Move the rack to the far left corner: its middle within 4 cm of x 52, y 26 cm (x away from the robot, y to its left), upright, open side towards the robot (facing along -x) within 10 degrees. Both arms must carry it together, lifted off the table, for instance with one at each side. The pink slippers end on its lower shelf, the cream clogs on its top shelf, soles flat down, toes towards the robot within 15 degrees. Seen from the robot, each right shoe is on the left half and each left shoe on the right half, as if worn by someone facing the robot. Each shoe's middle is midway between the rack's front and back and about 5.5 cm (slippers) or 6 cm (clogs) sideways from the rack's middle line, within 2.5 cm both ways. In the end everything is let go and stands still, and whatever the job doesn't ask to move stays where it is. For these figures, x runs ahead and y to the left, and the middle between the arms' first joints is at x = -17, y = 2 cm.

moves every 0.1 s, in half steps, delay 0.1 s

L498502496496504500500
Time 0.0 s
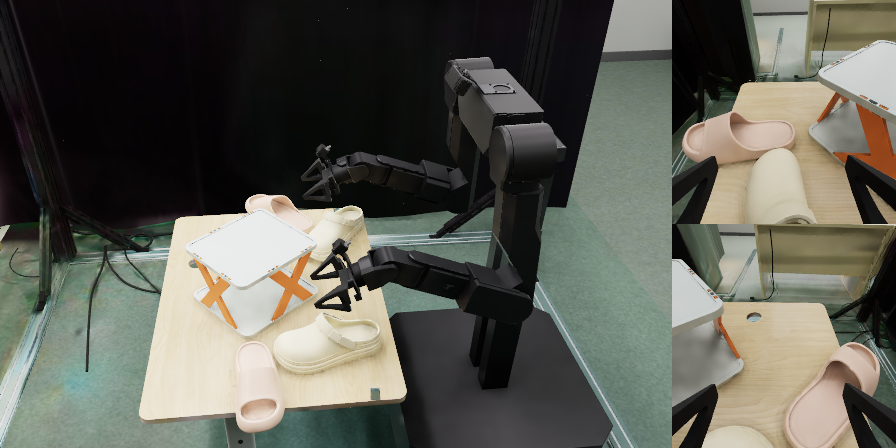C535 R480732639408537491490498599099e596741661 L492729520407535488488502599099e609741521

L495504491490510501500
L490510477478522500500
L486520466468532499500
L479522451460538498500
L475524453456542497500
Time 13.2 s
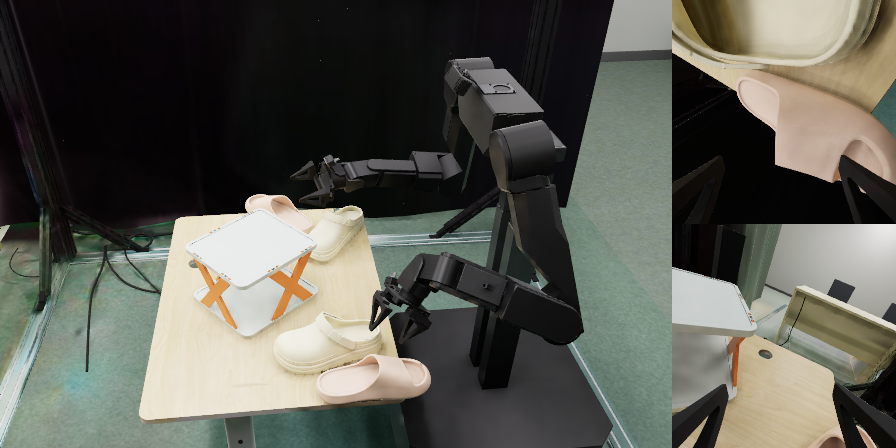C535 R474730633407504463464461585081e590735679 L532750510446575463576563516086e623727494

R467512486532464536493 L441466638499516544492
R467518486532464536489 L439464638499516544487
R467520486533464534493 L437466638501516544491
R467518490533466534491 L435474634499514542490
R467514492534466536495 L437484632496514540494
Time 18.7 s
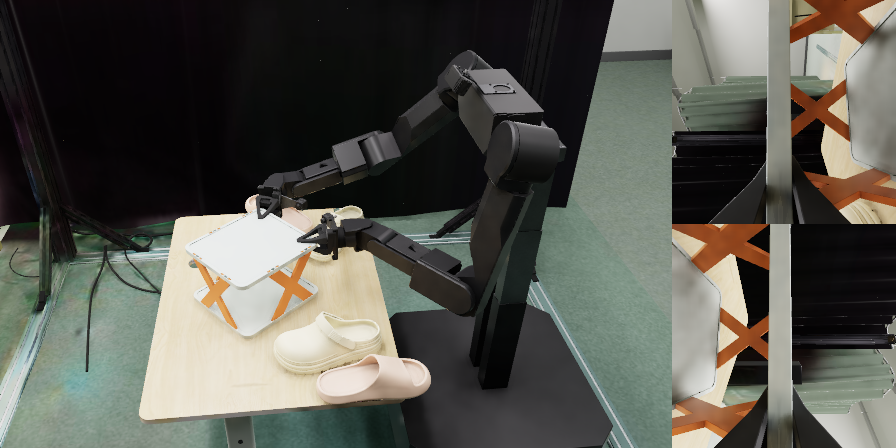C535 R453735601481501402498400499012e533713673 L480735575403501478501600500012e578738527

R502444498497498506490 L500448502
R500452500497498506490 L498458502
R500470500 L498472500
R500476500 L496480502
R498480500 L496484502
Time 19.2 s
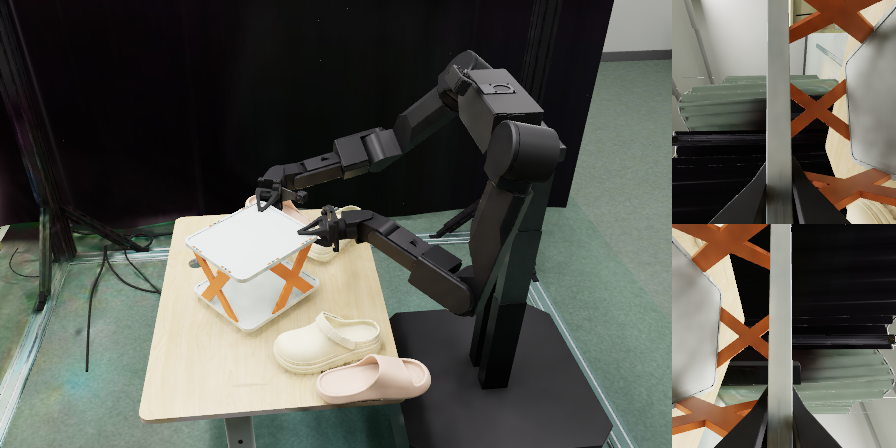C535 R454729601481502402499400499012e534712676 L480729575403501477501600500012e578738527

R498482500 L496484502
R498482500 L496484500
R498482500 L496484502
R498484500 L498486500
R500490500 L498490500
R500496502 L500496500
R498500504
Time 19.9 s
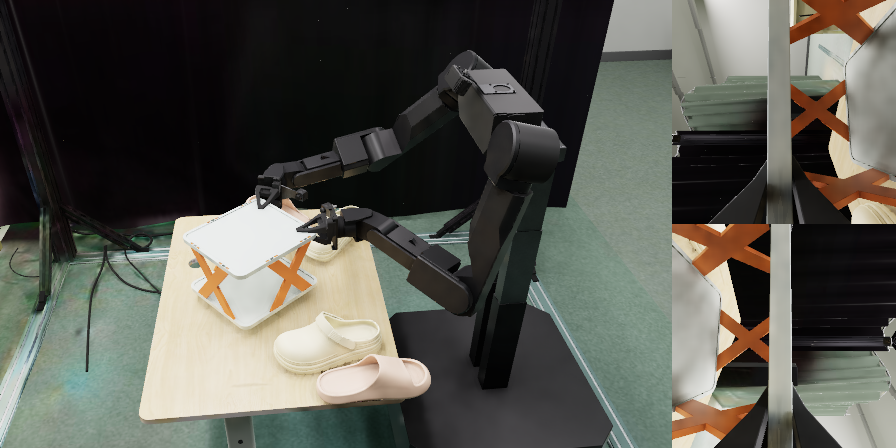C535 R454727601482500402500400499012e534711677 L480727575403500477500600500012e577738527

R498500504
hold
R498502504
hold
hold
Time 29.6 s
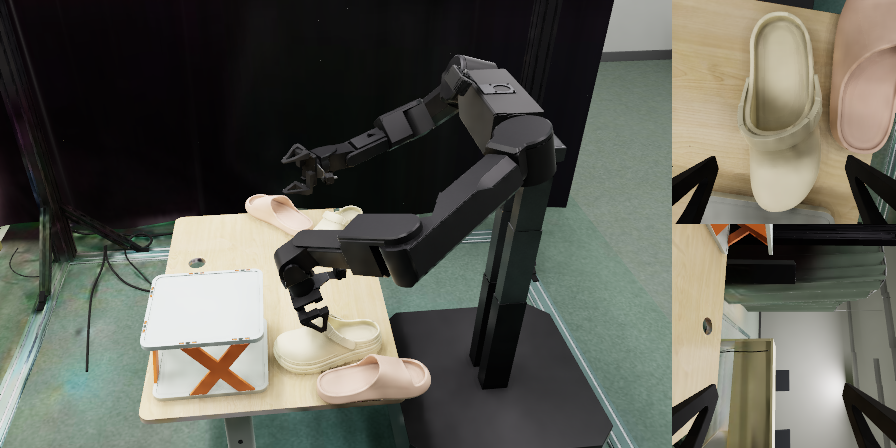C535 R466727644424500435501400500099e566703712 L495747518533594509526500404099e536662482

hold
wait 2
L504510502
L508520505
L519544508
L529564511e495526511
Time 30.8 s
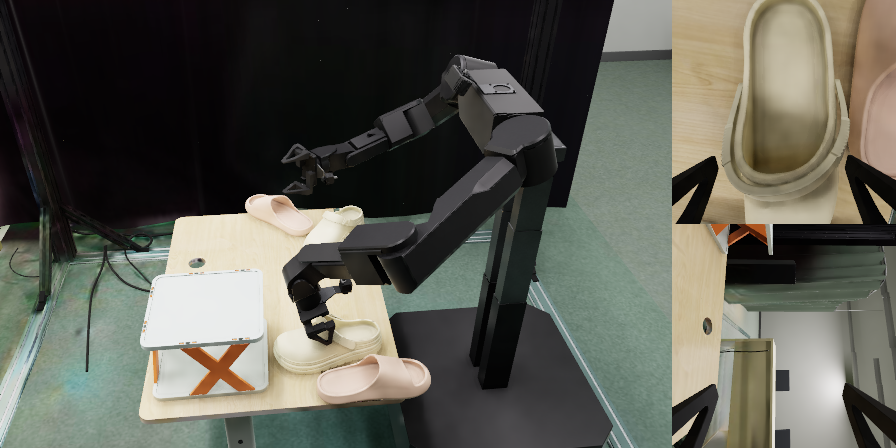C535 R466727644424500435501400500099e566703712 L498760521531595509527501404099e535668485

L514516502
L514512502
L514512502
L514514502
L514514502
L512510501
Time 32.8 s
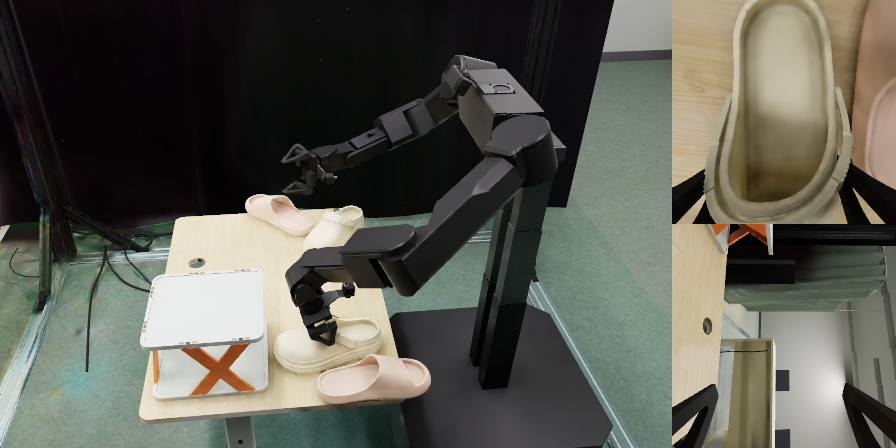C535 R466727644424500435501400500099e566703712 L500762521532594509527500404080e535670485

L500492498
L500484498
L498464498
L498448500
L492448499
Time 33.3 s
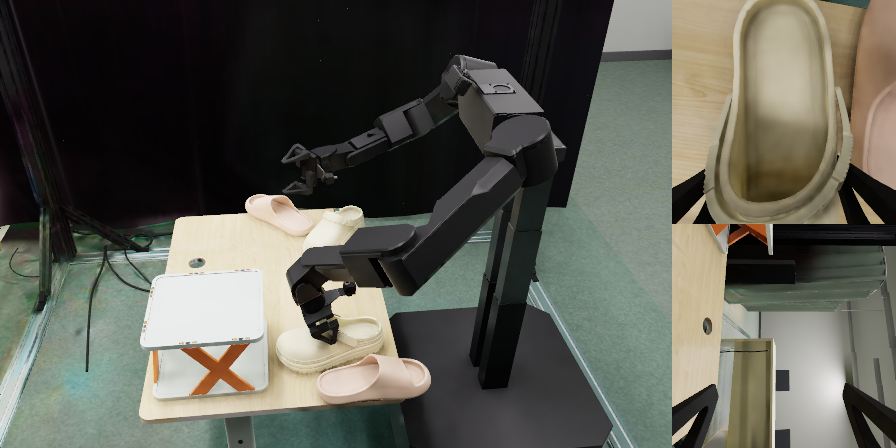C535 R466727644424500435501400500099e566703712 L502761522534594509527499404079e535670485

L486454497
L492472497
L494480499
L492482497
L492482497
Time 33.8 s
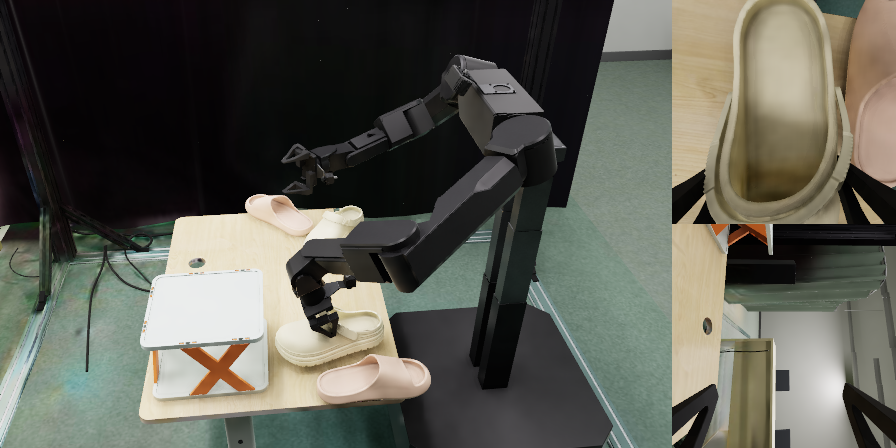C535 R466727644424500435501400500099e566703712 L501756522534594509526500403079e535667484

L492486495
L496492498
hold
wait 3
L507498507
L516496516
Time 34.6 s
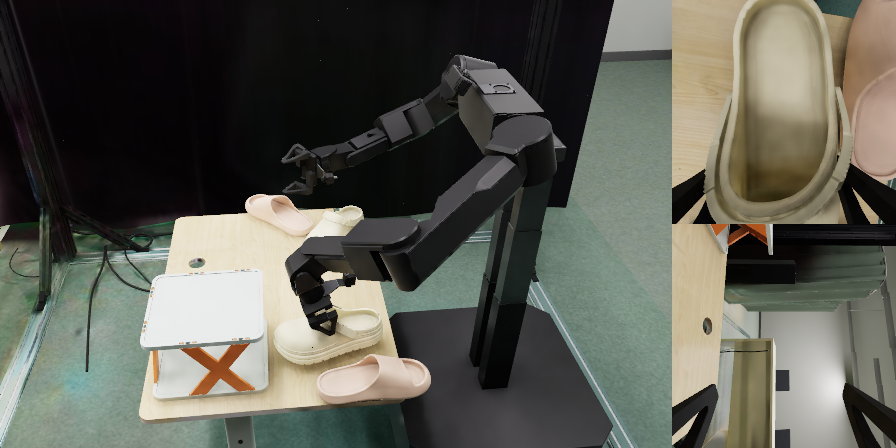C535 R466727644424500435501400500099e566703712 L501754521533594509527500404079e536665483

L520484524502488502490
L517474528506476505490
L500456518509462509490
L489446507511450509490
L480442496511442511490
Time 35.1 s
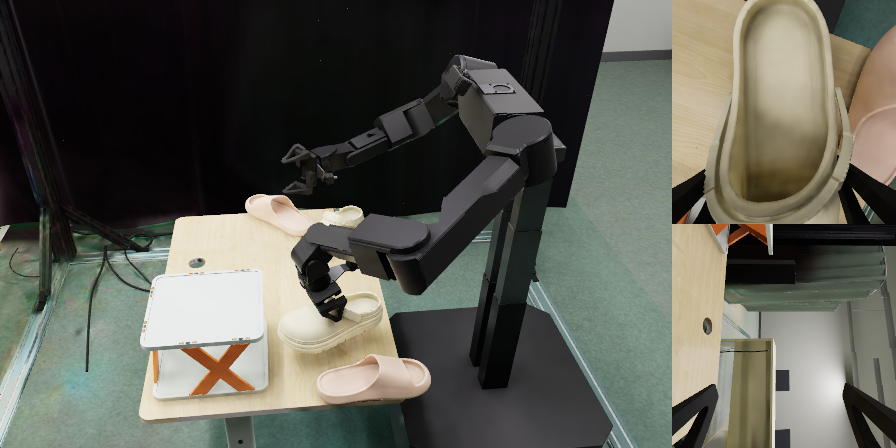C535 R466727644424500435501400500099e566703712 L502746525526595518549503413079e540665478

L475440491511438511490
L470438495513440511490
L468440497515440510490e541536478
L464448502517438508490e528508481
L443454474503428506490
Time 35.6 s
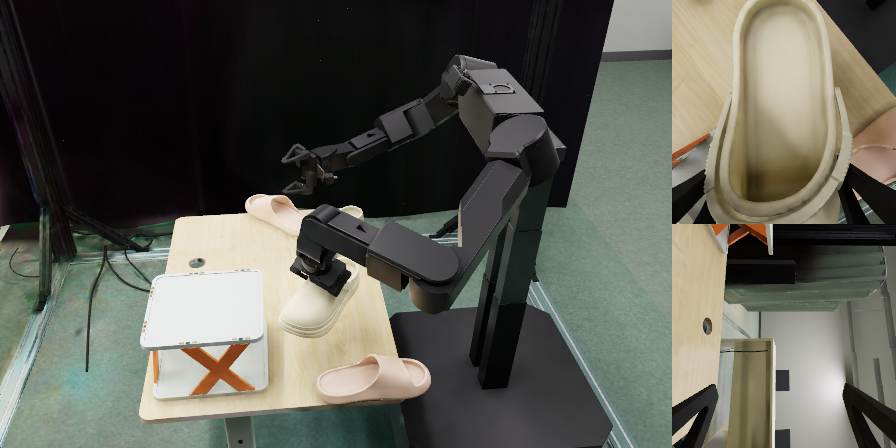C535 R466727644424500435501400500099e566703712 L497730526504593537585516449079e551672470

L429454464508416499490
L429466464509414495490e510436479
L442482460501428492490
L460488482507436491490
L458490497505440492490
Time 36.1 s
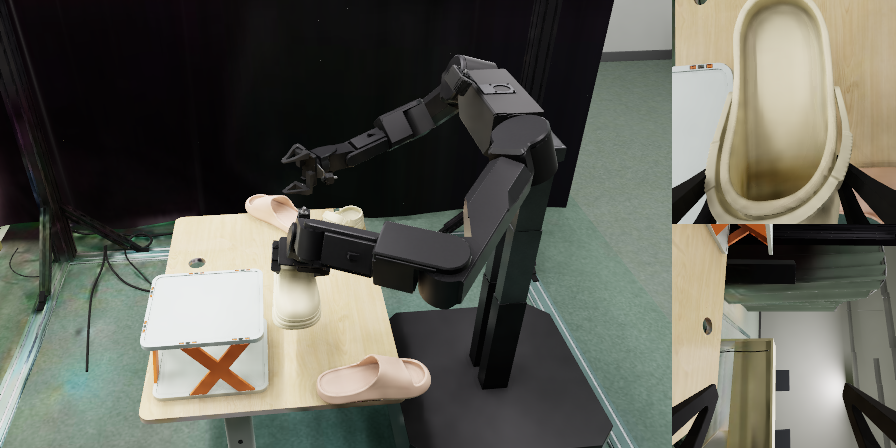C535 R466727644424500435501400500099e566703712 L481718522477589539597517517079e554664467

L460478512511444495490
L454482515509444495490
L452488519507444493490
L443494528507444491490
L437496541507446491490e446536549
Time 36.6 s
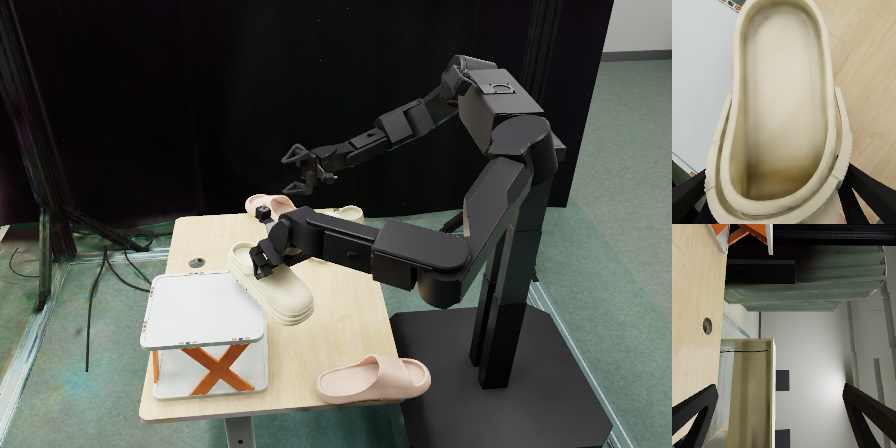C535 R466727644424500435501400500099e566703712 L468714520462589525571510570079e552665468

L431502541505444489490e435536561
L426508532505440489490
L427516520502438486490
L426510518502438486490
L424500518501446490490
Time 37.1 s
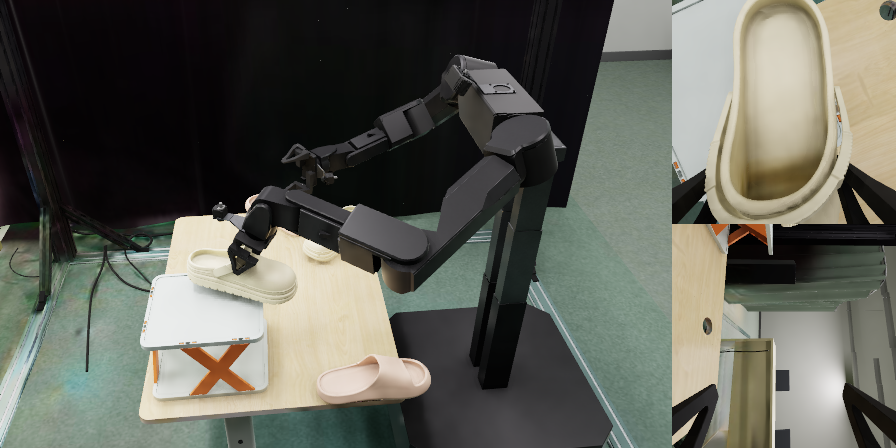C535 R466727644424500435501400500099e566703712 L451714526463593507523502597079e537670483

L424502512499450492490
L440522499499462492490
L453534491499476492490
L467538486499486494490e475488544
L473534485498492498490e482488532
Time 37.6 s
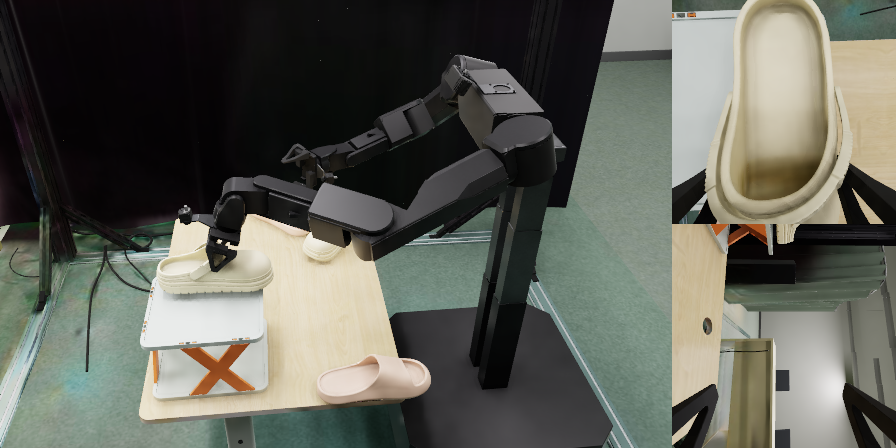C535 R466727644424500435501400500099e566703712 L436716530467594498491500600079e524667502

L483520486496496500490
L490514499
L493508505
L497506506
L499506506
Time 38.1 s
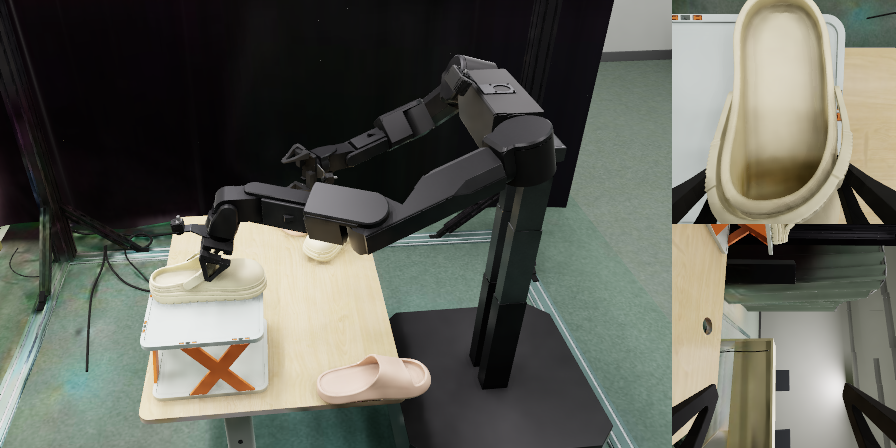C535 R466727644424500435501400500099e566703712 L433719527467594496489500599079e522666505

L499506506
L499506506
L499506506
L500504504
L502504504
L502504502
L502504504
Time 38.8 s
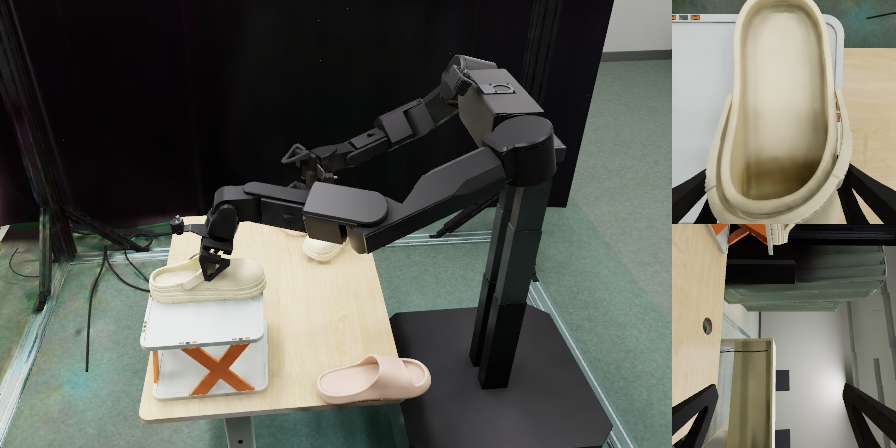C535 R466727644424500435501400500099e566703712 L433719527467594496488500599079e522666506

L502504502
hold
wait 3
L500502500500500498523
L500502500500500500523
L500502498498500500519
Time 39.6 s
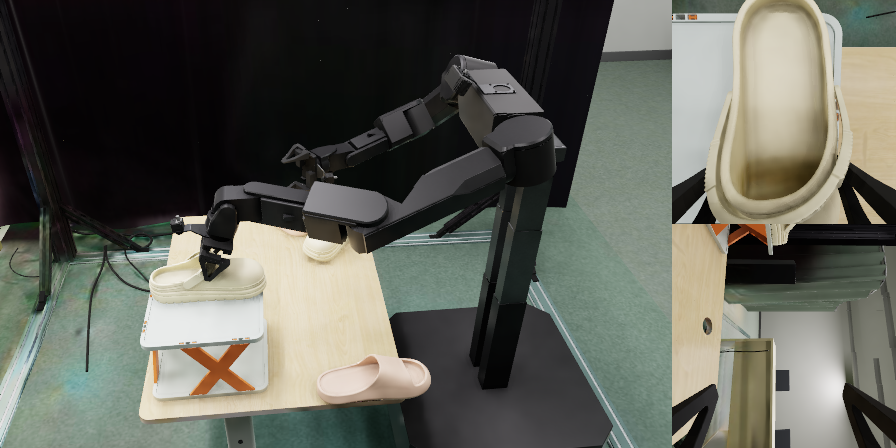C535 R466727644424500435501400500099e566703712 L433720528468594496489500599089e521666506

hold
hold
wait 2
R502502498506498499500 L502492496
R507502495510496497500 L505486494
R516502486527488495500 L512464497
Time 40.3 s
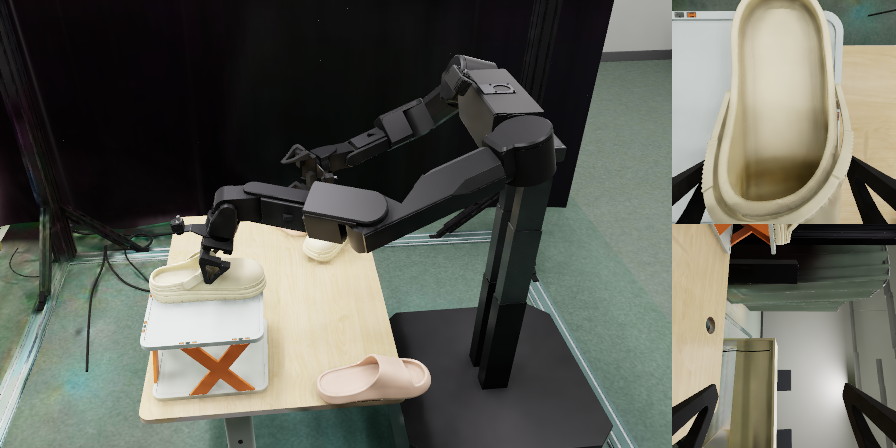C535 R466728645424502435499400498099e565702712 L433720528468595496489501599099e522666506

R521502470539480494500 L517442494
R524492460547476493500 L526428487499502508500
R527490457551474491500 L535424490499502512500
R533488453551472491500 L566456487496504520500
R533492453551472491500 L584480483495504528500e567512403
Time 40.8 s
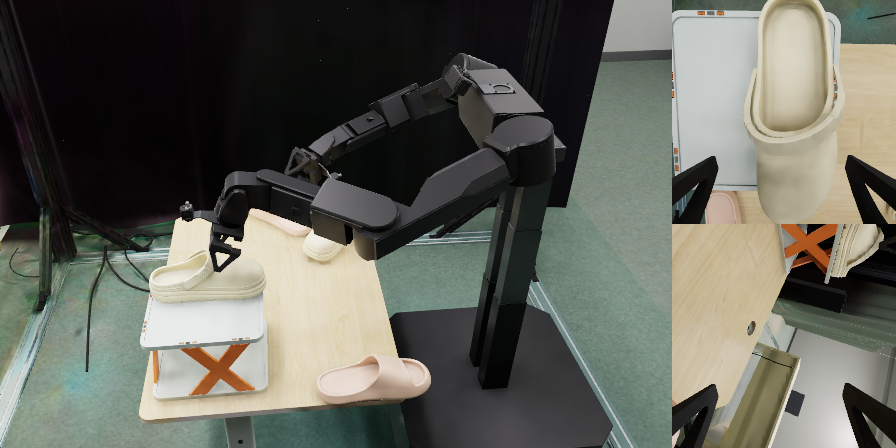C535 R470732641436538434491410457099e560691717 L440708525464593493486502599099e527664495

R535494452551470491500 L615520480495510530500e590536395
R535494454551468491500 L631548476491510527500
R537496460547464491500 L639554481493510527500
R536500462545462491500 L634540484495510532500
R538510468543458491500 L633538482497508530500
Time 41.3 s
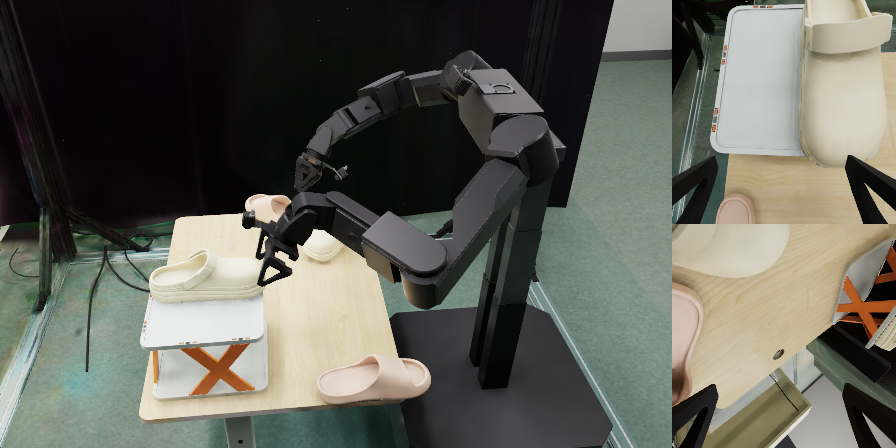C535 R478733637458575449499443418099e548680715 L466713515438577486485506599099e549673473

R540512464538452488500 L633540480497504528500
R537516476540454488500 L631546480497502526500e621556459
R534516482541456488500 L630550486500504522500e624554469
R536516480540454488500 L628558484502500518500
R536518480536450488500 L625554477500498520500
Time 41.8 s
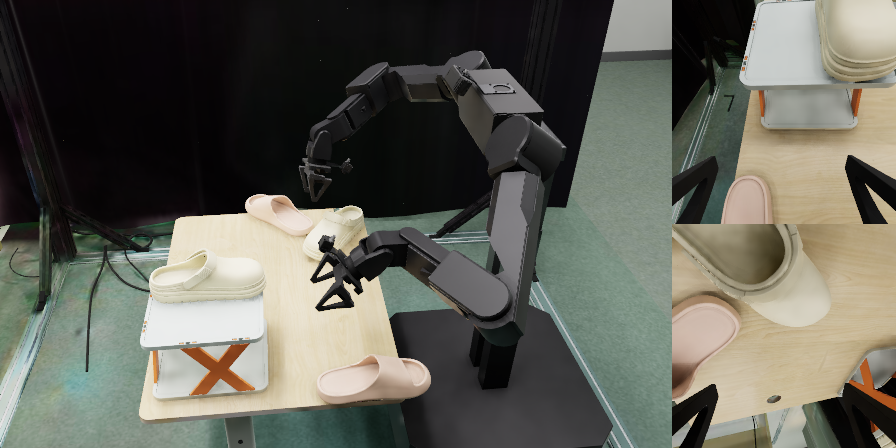C535 R487737634484594471529476407099e536672709 L496724509419557484485506599099e579686462

R537520490534448488500 L621554477500498522500
R533522495533448490500 L627562476500496516500
R530524503532450487500 L623568475498498514500
R532524501530448487500 L615568476500500514500
R526522503525454489500 L612582472499500510500
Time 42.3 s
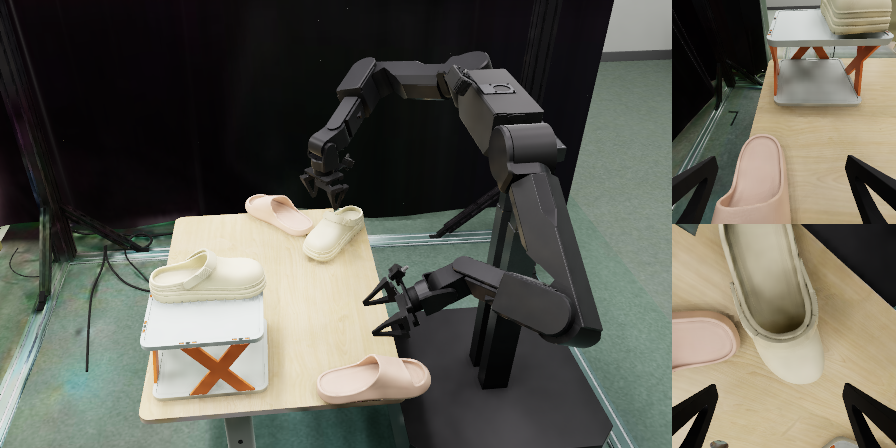C535 R497742633504600498568496427099e526666701 L526737505408536485484502599099e607691460

R524518501523458490500 L606590465495500508500e589498512
R512512501517470496500e466468462 L606596465495500506500e581504517
R508508499510482497500e469464467 L608598465497500508500
R500500502508490499500 L598592472498500504500
R500502496 L586584467496498502500
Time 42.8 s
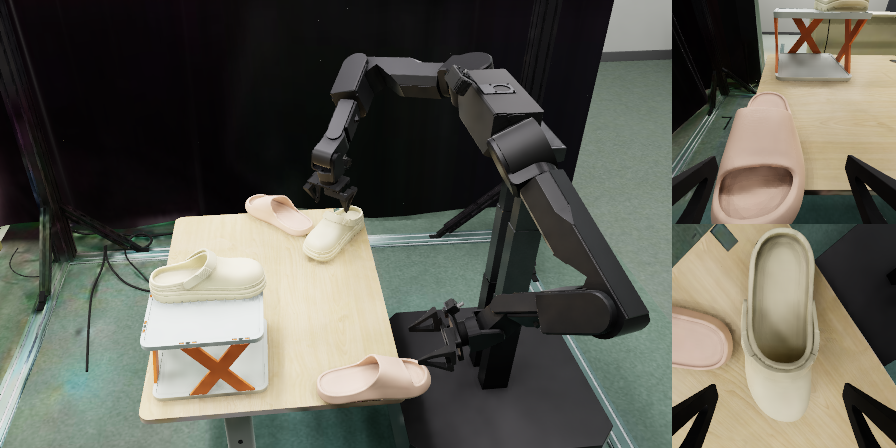C535 R502745635509599514585500447099e519661694 L551756502403523490489499599099e626691462

R502504496 L557558476498498502500
R500502496e486476482 L540546480496498498500
R500502496e486476482 L517522488
R496498500 L511512491
L506504497
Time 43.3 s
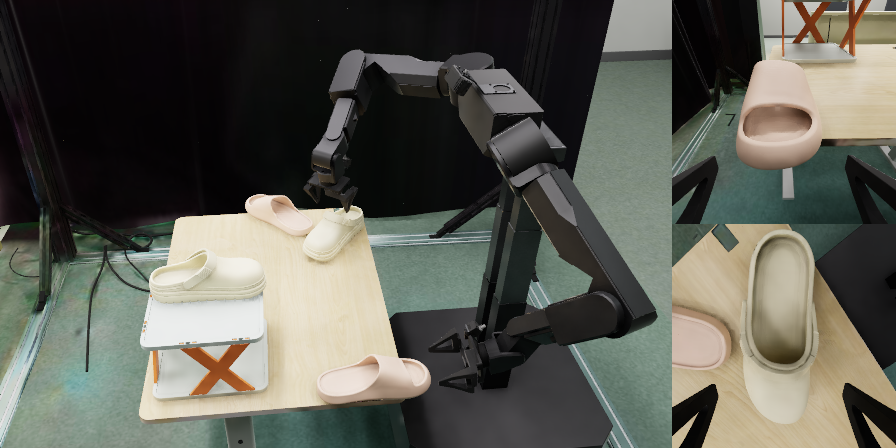C535 R502746634509598515586500448099e518658692 L561766498403520490490500599099e631694465

L506504497
L506504497
L506504497
L504504498
hold
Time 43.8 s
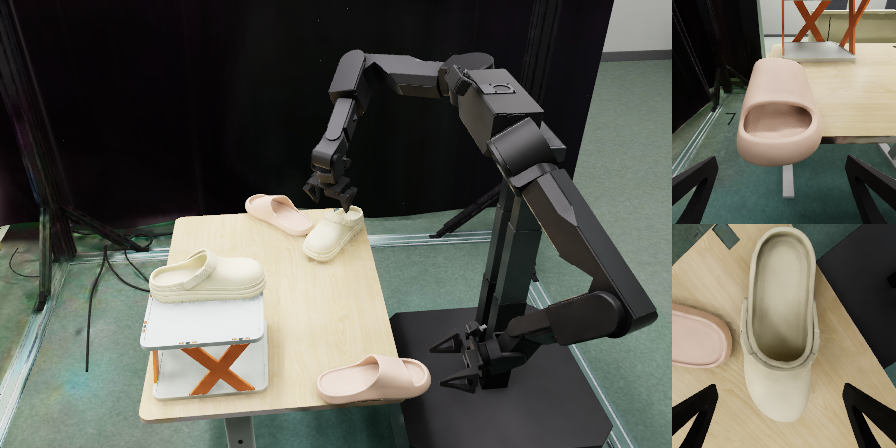C535 R502746634509598515586500449099e517658692 L562766498403521490490500599099e631694465

hold
hold
hold
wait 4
R502510502 L490500497
R504522504 L478502496
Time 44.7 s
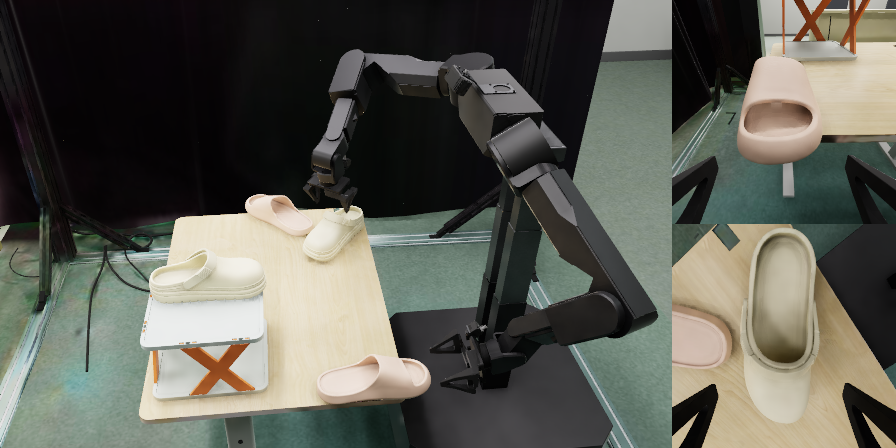C535 R502746634509598515586500449099e517658691 L562767498403521489489500599099e631694465

R509546509500502500500 L453504491
R515568514 L429504488
R522578518e497540488 L417500489499500508500
R518574516e497540488 L426502492499500506500
R509550511 L448506494
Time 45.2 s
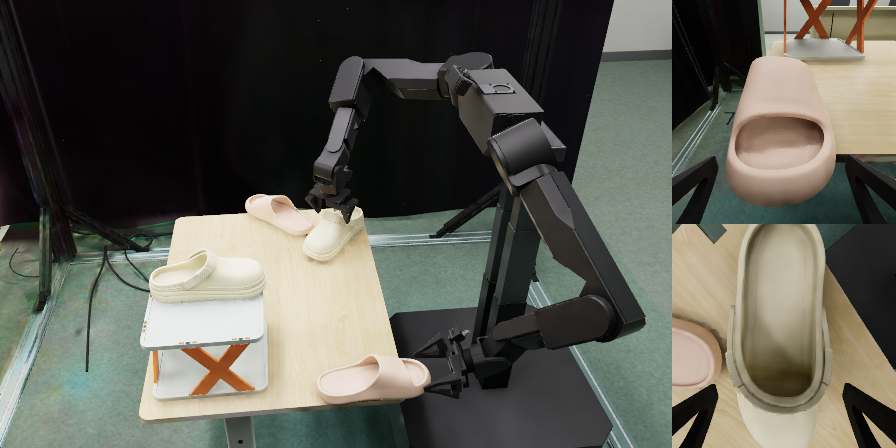C535 R503757636508599514585500447099e517663690 L551769496403523489489500599099e627697466

R509538507 L460500496
R506520505 L476498497
R508512503 L486494498
R508508503 L488494501
R508508503 L488494501
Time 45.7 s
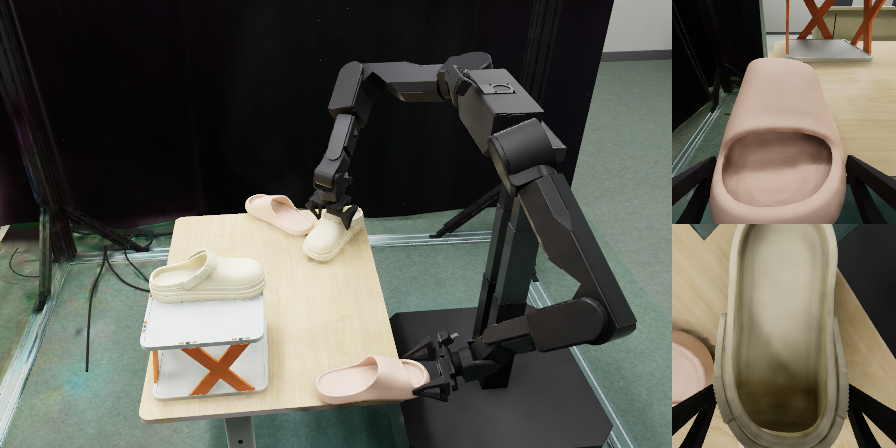C535 R503762637508599514585501447099e517666689 L546770495403522488488500599099e625699467

R508508503 L490494501
R508508503 L488494501
R508506501 L490494499
R504504502 L494496499
hold
hold
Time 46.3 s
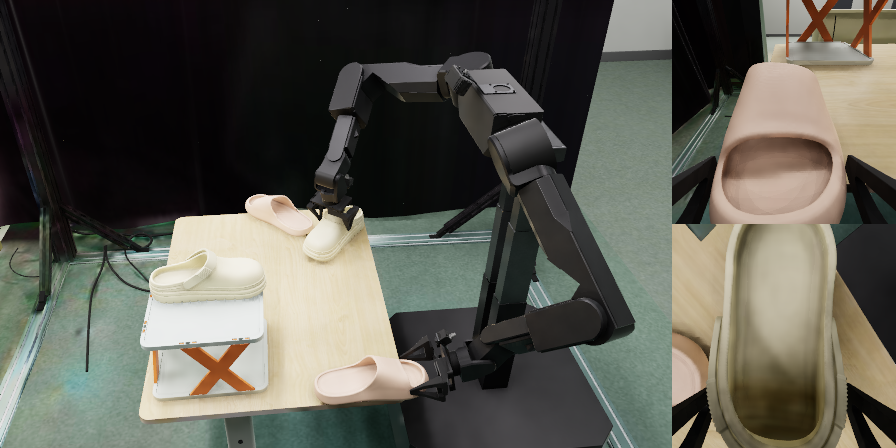C535 R504763637509599515585500447099e517667689 L545770495403521488488500599099e624699466

hold
R500500500500500500460 L500500502500500500460
R500500500500502500460 L500500502500500500460
R500500500500502500460 L500500502500500500460
R500500500500500498460 L500500502500500500460
R500498500500500498460 L500500502500500500460
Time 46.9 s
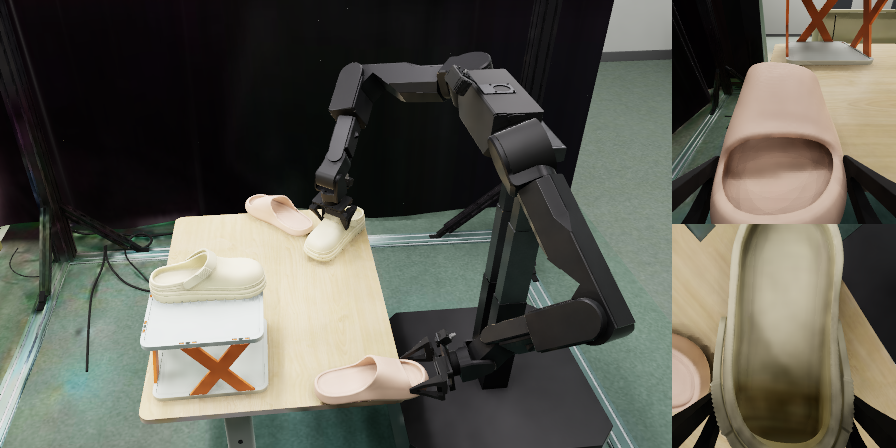C535 R504763637509599515585500448082e517667689 L545770495403521488488500599093e624699466

R498498500500502500460 L500500500500500500460
R498498500500502500460
R498492500 L500492500
R498484498 L500486500
R500466498 L500472502
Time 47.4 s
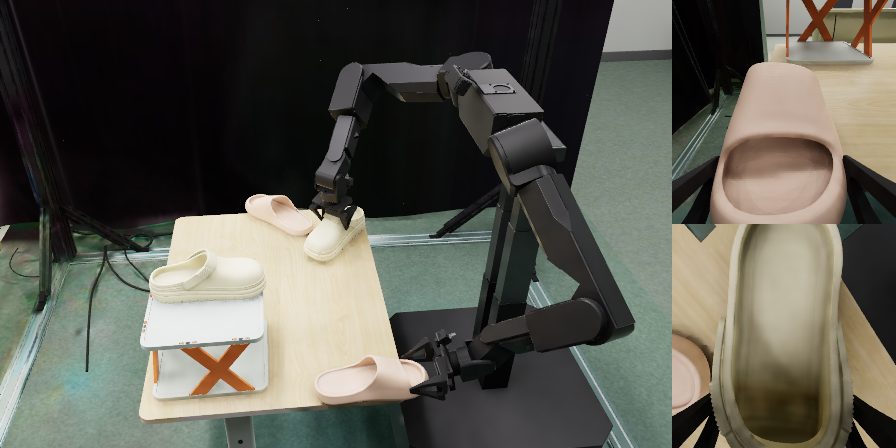C535 R504763637509598515585500447082e517667689 L545770495403521488488500599092e624699466

R498448496 L502458502
R493448493 L502460502
R489458493495500506490 L508474501
R495474493 L506486499
R497482494 L504492496
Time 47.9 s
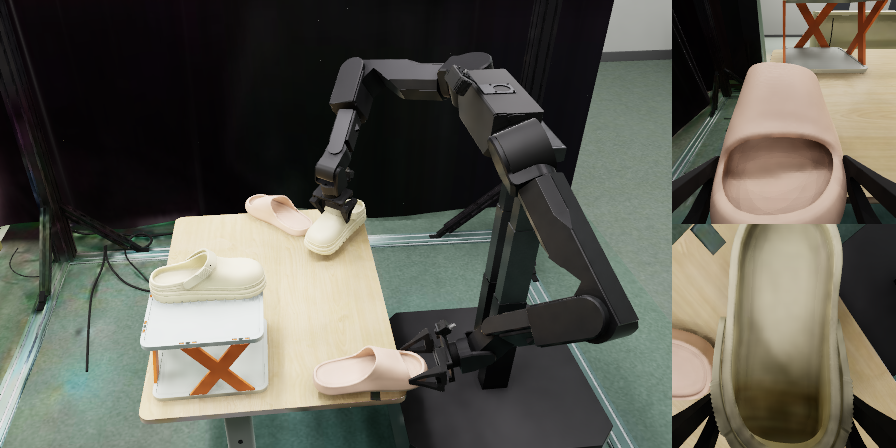C535 R505757638510598516585500447082e517663690 L544764496403521489489500599092e624696464

R492484495 L505494494
R492484495 L505496494
R492484495 L505496494
R492484495 L505496494
R492488495 L504496496
R496494498
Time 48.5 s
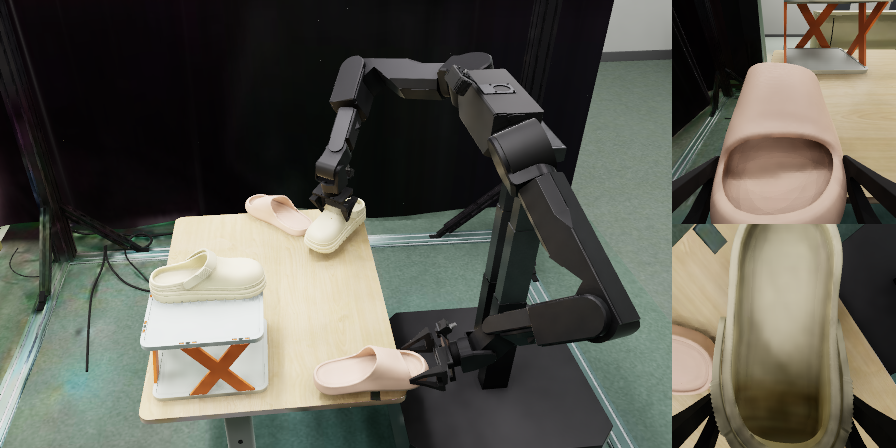C535 R504756637509598515585500447082e518663691 L545763496403521489489500599092e624695464

hold
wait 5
R497500490500494500490 L491500511
R494500479500488500490 L482498520
R485502450500472502490 L458492550501498506490
R480506423500458502490 L434486575501496510490
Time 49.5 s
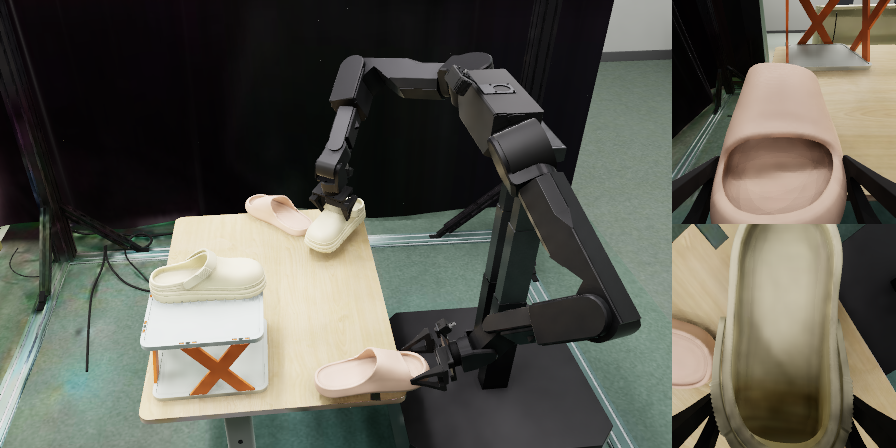C535 R504755635509599514588499452082e516662689 L544763496404523487487503599092e623697465

R472508402502448504490 L414484607507496511490
R469510400504442504490 L409484615507498509490
R467512400504442504490 L403478614507500507490
R463512397503444506490 L404472610508502505490e428578567
R462514405505448507490 L414474603506504503490e431562561
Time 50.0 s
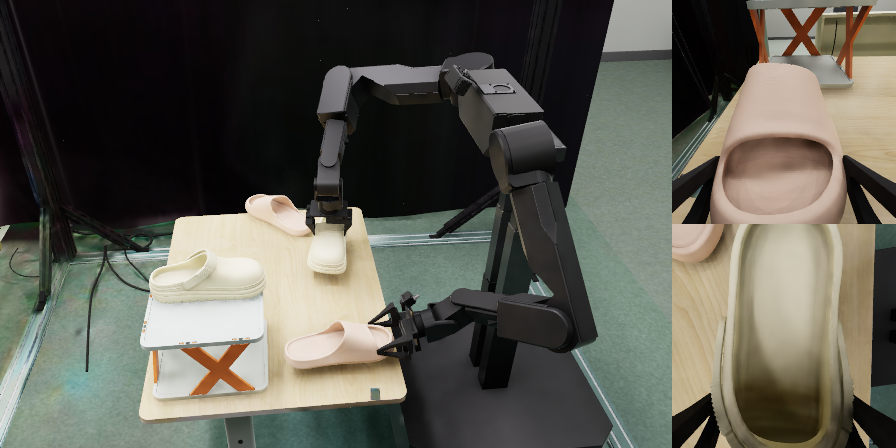C535 R499755609500599515600499501081e507662667 L524760518403520483483502599092e613715477

R464514410505450509490e483510398 L427482595506504499490
R469522432503464506490e492518421 L440504574502508498490
R479530449500480502490 L448522551502506500490
R488540479502488502490 L455536521
R499544494 L457536511
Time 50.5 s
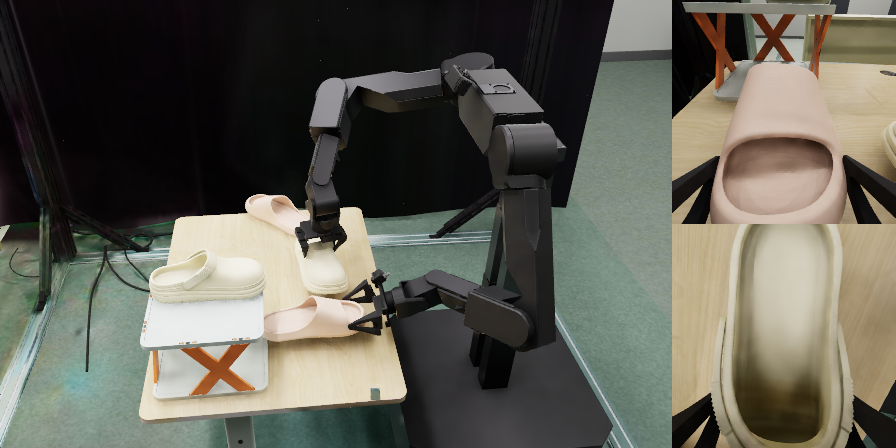C535 R493757591491599513594504535081e503663647 L510760534403522487486498599092e600725488

R504538504 L459516506
R504532504 L466504502
R504522500 L477500506
R506516501 L483498508
R508516501 L487498511
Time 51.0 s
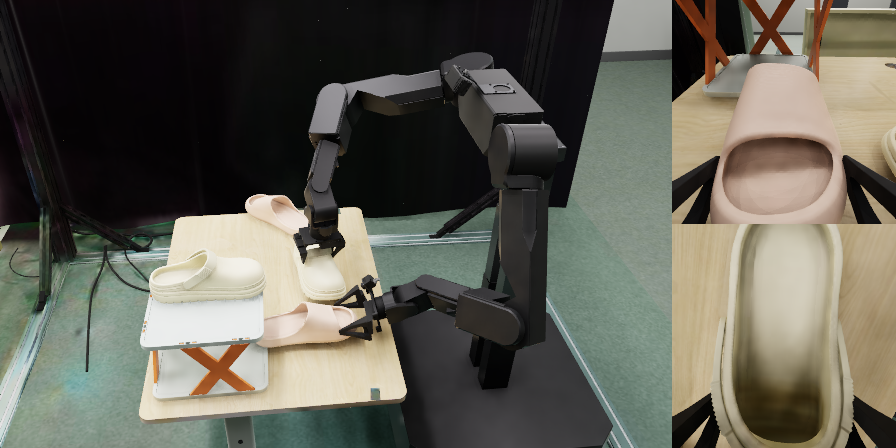C535 R492761591491599513594504535081e503665645 L506764535403523487487499599092e596727490

R508516501 L487498511
R506514501 L487496511
R502506500 L487496511
L491496507
L496500504
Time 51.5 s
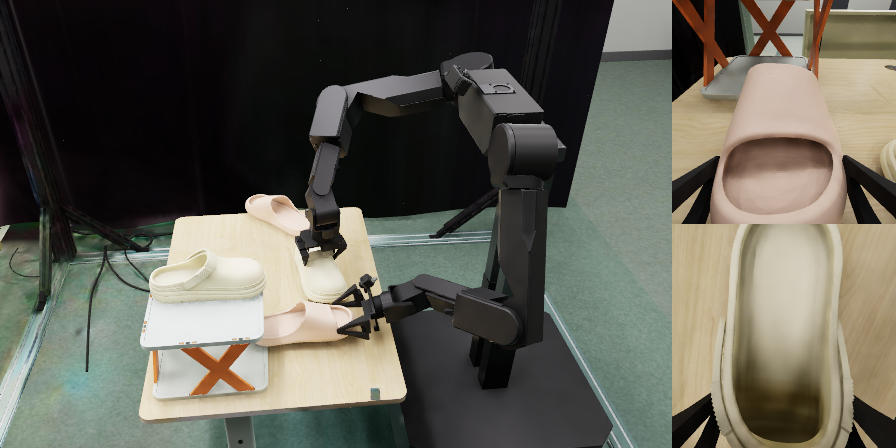C535 R493763591491599514593503536081e503666644 L504763535403522487487499599092e595727490

hold
hold
hold
hold
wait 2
R500500500500500500520 L490500499
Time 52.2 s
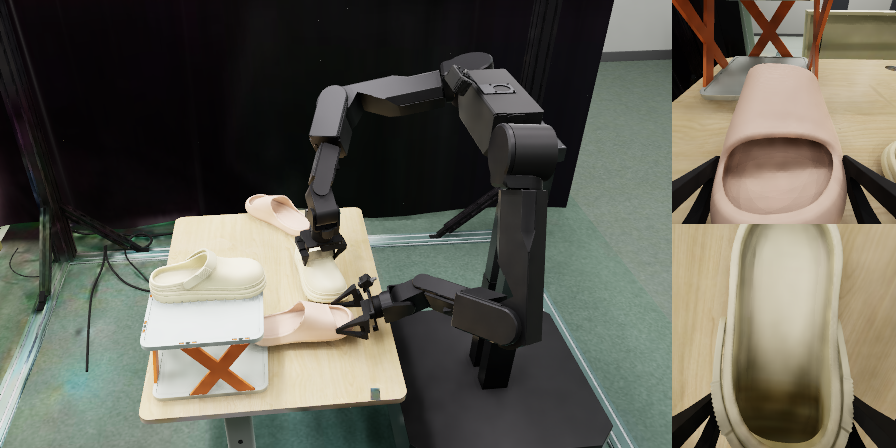C535 R493763591491599515593503536081e503666644 L504764535403522487486499599092e595727491

R500500500500500500520 L480500498498500502490
R500500500500500500517 L452498495
L433500491498500502490
R500492498 L413500487
R498484498 L407504484496498502490
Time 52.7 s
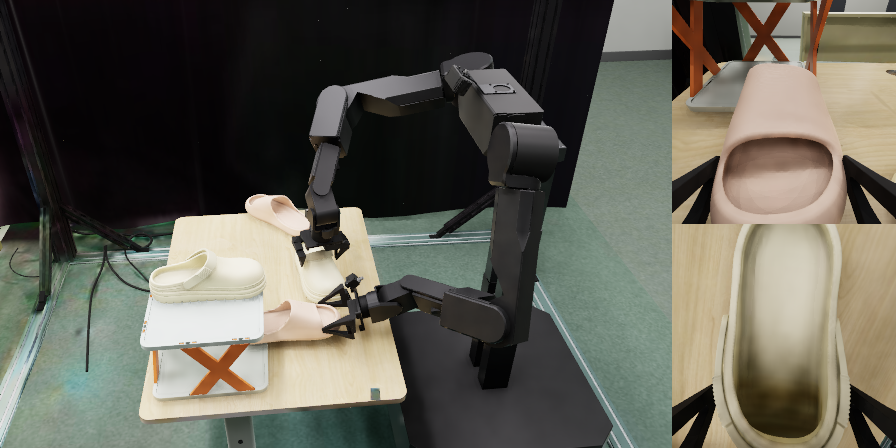C535 R493763591491599515593503536099e503666644 L493763536403521489488499599092e588727492

R503462494 L404506479
R501436490 L404506478
R496420496496502502500 L404506474e445496528
R493416505496506500500 L404506476e444494534
R481430546496514500500 L414508481
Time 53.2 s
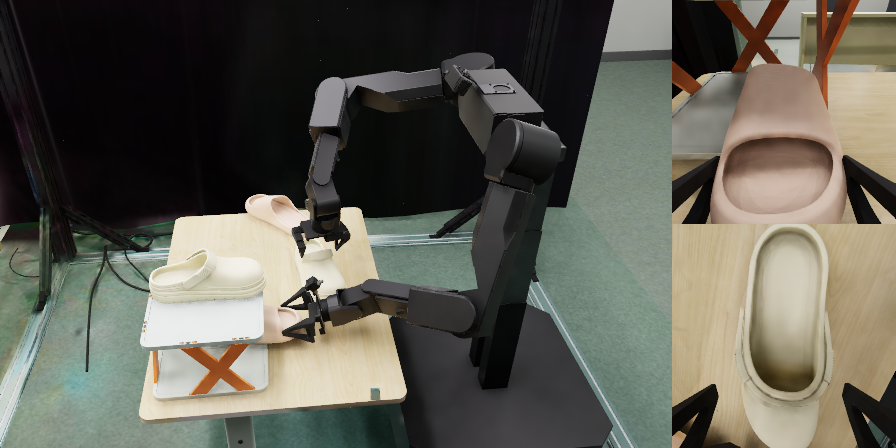C535 R493752590491598516593503536099e503660646 L469764534403520489489500599092e572725498

R468440571496520502500 L424510480
R459450604498528498500 L444512482
R450456613498530500500 L462516484
R445456615496532502500 L479516486
R447458615496532500500 L489512487
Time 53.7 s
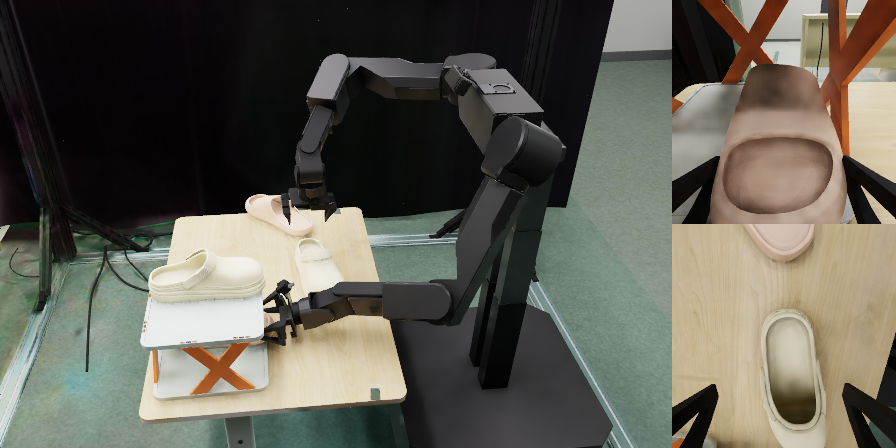C535 R484741612494598518598503518099e505650665 L454766532403520489489501599092e560723505

R443458617498532502500 L495506487
R437456620498534504500 L499504490
R444460609498532502500 L503504492
R449466601498530502500 L503504492
R465476567498520502500 L503504492
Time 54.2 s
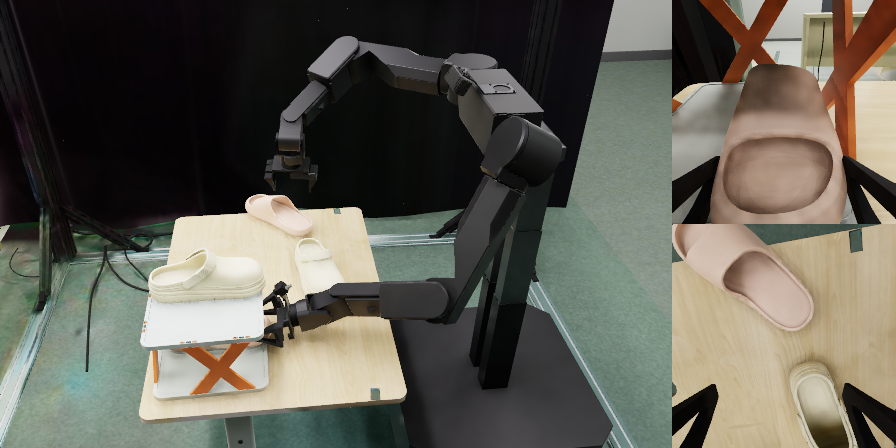C535 R472733639499598518600503494099e512644681 L453766532403520488488501599092e559723506

R477482546498514502500 L503504492
R490488521498508500500 L503504494
R495490510 L503504494
R497492506 L502504496
R498492504 L502504496
